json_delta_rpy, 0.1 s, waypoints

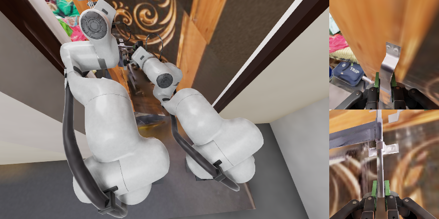R 542 214 1058, 87 41 -29, 34 -6 94, 16. L 573 365 1159, 79 25 -56, 30 -95 0, 21. Camera -87 120 1610, 41 -7 -91, -7 -100 4

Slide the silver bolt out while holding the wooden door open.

{"right": {"position": {"x": -26.8, "y": -4.4, "z": 0.0}, "rotation": {"roll": 0.9, "pitch": -0.5, "yaw": 0.9}, "grip": 0.00}, "left": {"position": {"x": -33.2, "y": 3.1, "z": 0.8}, "rotation": {"roll": 0.5, "pitch": -0.7, "yaw": -1.7}, "grip": 0.00}}
